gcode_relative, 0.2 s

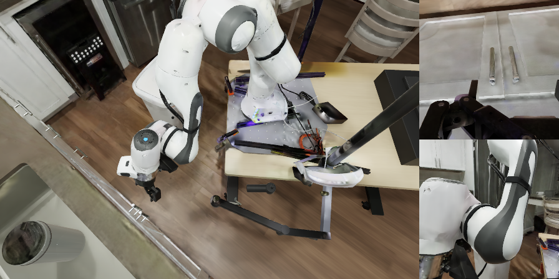R 447 451 -131, 20 22 -96, -76 65 -1, 88. Camera 179 653 773, 3 -45 -89, -100 -7 0

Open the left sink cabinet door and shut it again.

G91 G1 X1.0 Y-0.7 Z0.3 A0.1 B0.2 C-0.1 S88.4
